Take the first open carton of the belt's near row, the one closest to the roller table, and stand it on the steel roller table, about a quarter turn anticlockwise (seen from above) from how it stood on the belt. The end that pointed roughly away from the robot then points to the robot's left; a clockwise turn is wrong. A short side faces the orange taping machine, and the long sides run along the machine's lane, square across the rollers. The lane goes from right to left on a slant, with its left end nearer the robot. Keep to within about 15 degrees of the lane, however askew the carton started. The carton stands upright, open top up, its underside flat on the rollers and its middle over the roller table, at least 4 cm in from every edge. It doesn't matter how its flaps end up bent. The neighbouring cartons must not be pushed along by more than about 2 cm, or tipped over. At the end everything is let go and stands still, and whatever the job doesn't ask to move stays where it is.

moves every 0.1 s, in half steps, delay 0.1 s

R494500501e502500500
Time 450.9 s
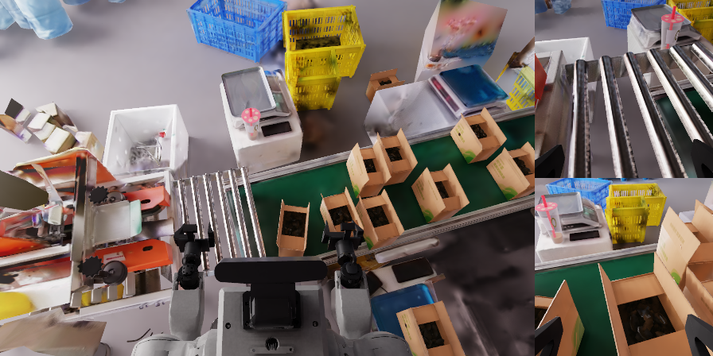C562 R573791361498533594600501502089e570784201 L445794359495535594600503504089e456785200

R480500501500502502500e508500499 L494494501
R457502498500504502500e518498497 L496494503
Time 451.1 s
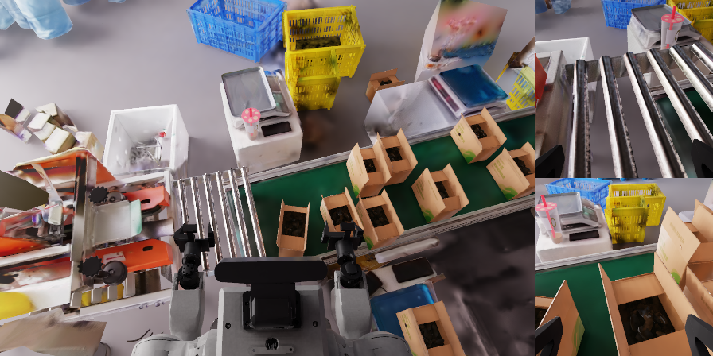C562 R572791361499533594600501501089e570784201 L445794359495535594600503504089e456785200

R440506493500506502500e532496497 L498496500
R433512484500506502500e540494496 L496496501
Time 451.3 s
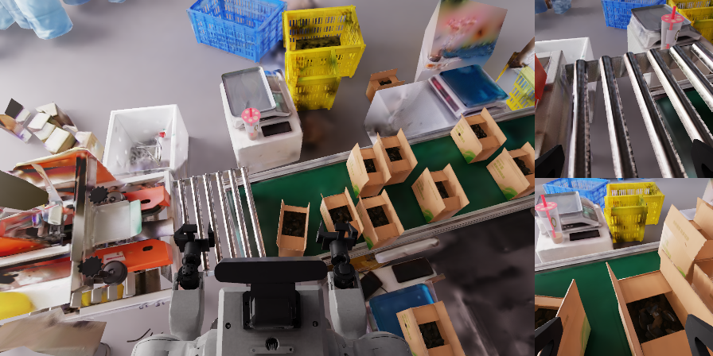C562 R565792360502533594600501498089e573784201 L445794359495535594600503504089e456785200

R429518472496506501500e545492493 L496498501
R429528460492508499500e549490492
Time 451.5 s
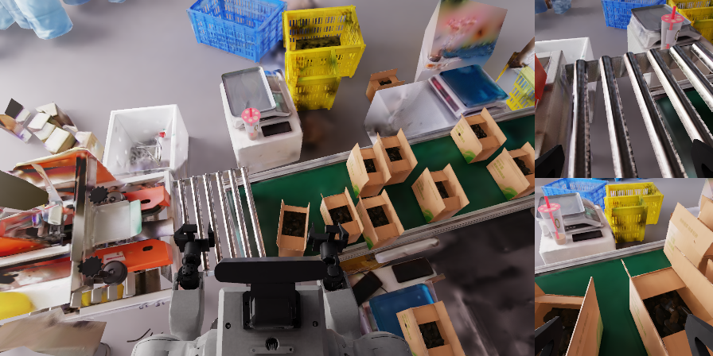C562 R558793358504534594600501495089e577783200 L445794359495535594600503504089e456785200

R432530450492508499500e550490494
R443532444492508499500e547488493
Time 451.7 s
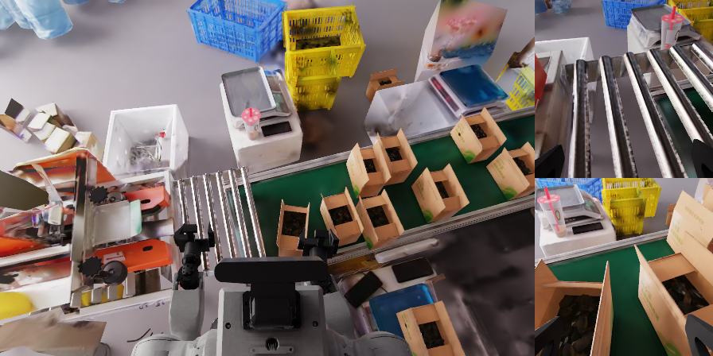C562 R550797352507537593600501492089e582782200 L445794359495535594600503504089e456785200

R457530446490506500500e540490494
R469526454492504499500e532492495
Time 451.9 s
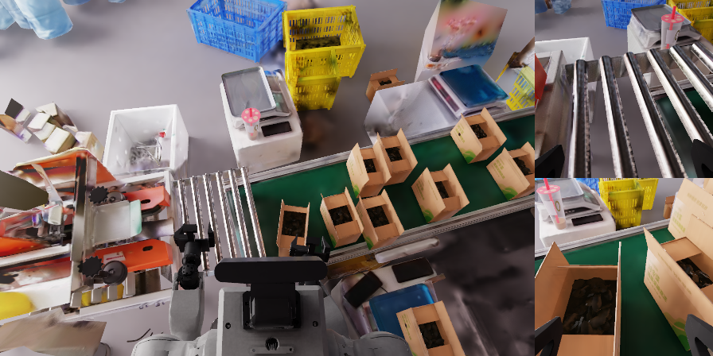C562 R544800346510541591599500489089e586781199 L445794359495535594600503504089e456785200

R484514472e518494499
R495504491e508498501
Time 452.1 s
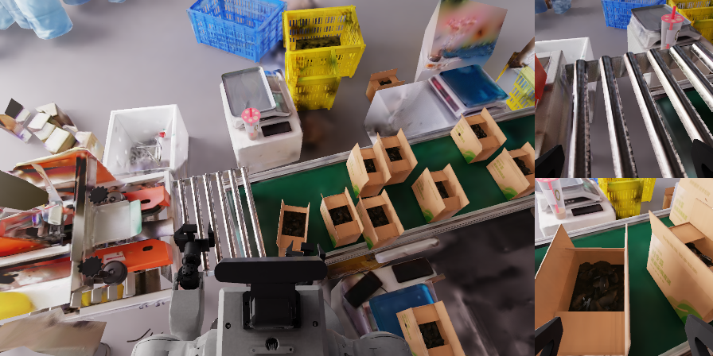C562 R542802343510542590599500489089e588780198 L445794359495535594600503504089e456785200

hold
hold
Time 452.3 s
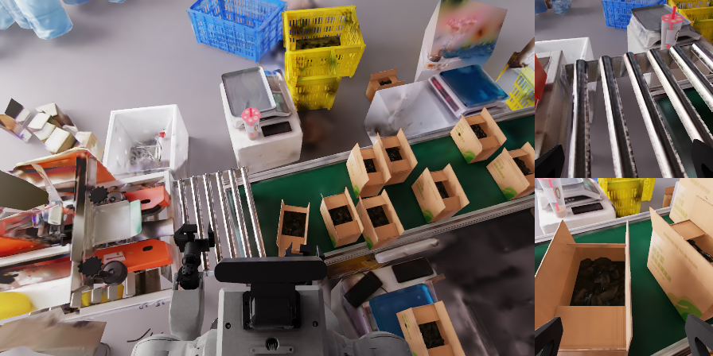C562 R542802342511542590599499488089e589780198 L445794359495535594600503504089e456785200

hold
R503498504
hold
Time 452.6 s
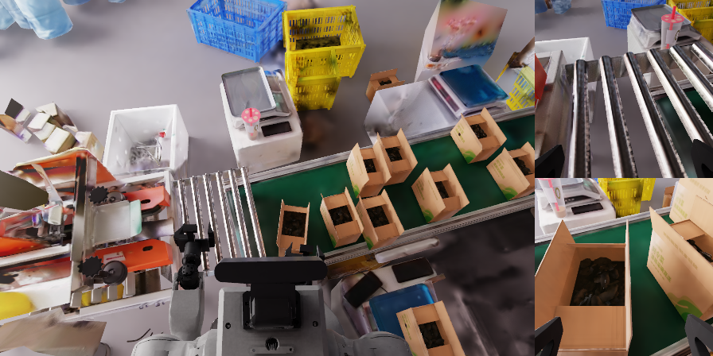C562 R542802342511542590599500488089e589780198 L445794359495535594600503504089e456785200

hold
L506496501501506504500
L512494502501512508500
R500500500498500500494e487502496 L527488506503528522500
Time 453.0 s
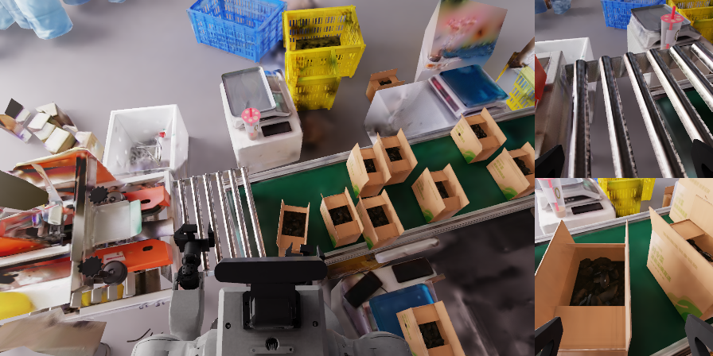C562 R542802342511542590599500488089e589780198 L445794359496535594600504503089e455784200

R500500500498500500494e487500496 L535484507504536528500
L527486506503530522500
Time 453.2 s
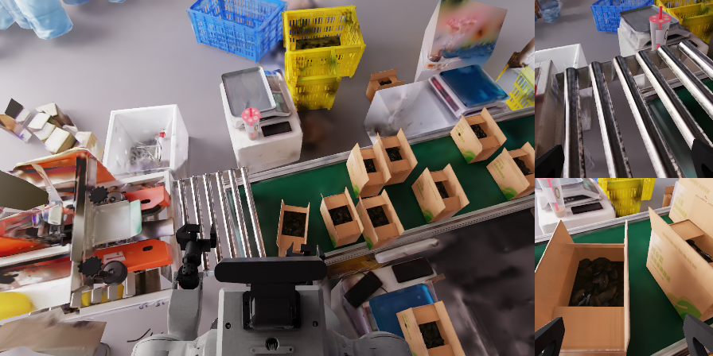C562 R544802343511542590599499488083e589780198 L450793359506534594599513489089e446784200

R496502499500500500494 L523484507504530524493
R498500498500500500494 L527486506503528522493
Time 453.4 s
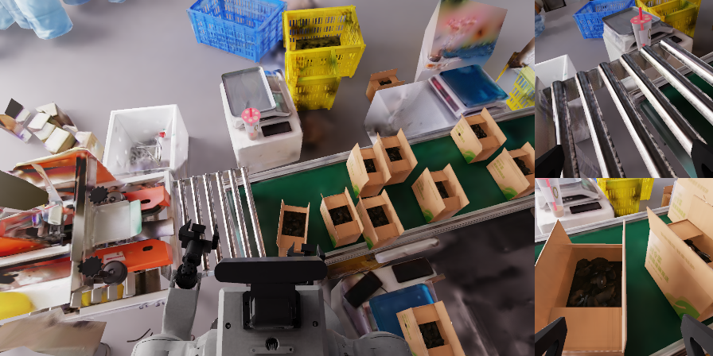C562 R543802343511542590599499488081e589780198 L451792359512534593596520481086e438783200

L537484506504536526500
L527484506504532524500
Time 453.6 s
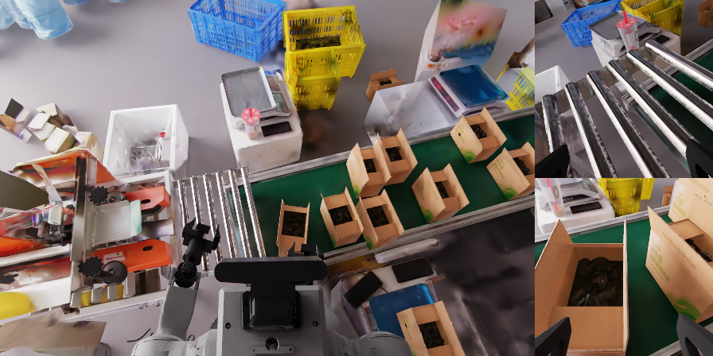C562 R543802343511542590599500488077e589780198 L455791360521534592591527470082e430781202

R500500500500500500492 L531482507504534528500
R500500500500500500492 L529486508506530523500
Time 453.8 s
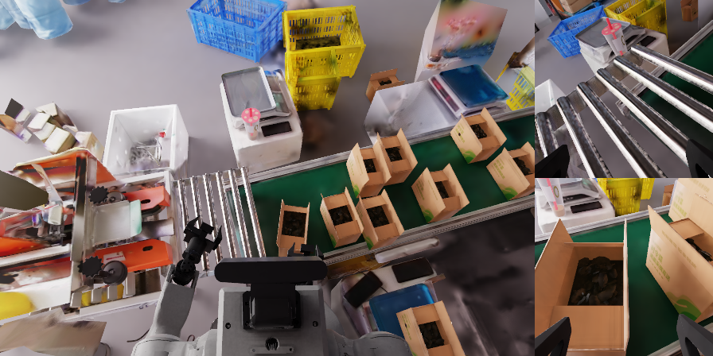C562 R543802343511542590599500488073e588780198 L458790360528535589584535460082e422780205

L535484507506536525500
L525488506504530524500
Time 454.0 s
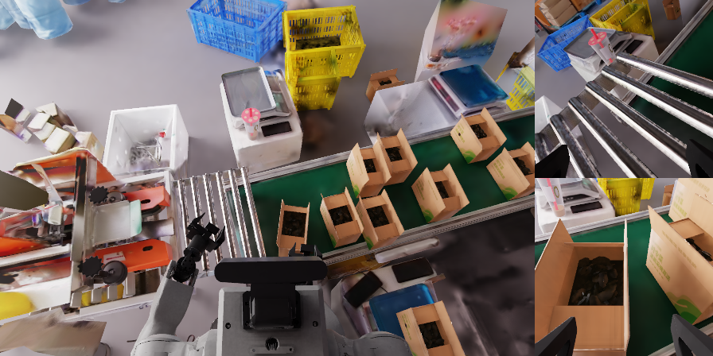C562 R543802342511542590599500488069e588780198 L462788361536536586576542451082e414778209

R500500500500500500492 L532486509504536528493
R500500500500500500492 L526488508504530524493
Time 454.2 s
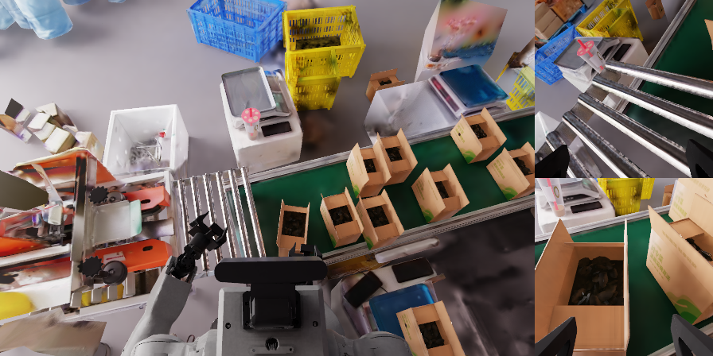C562 R543802342511542590599500488065e588780198 L466787361543538582566549443079e407776214

L534486509506538527500
L524488509506530523500
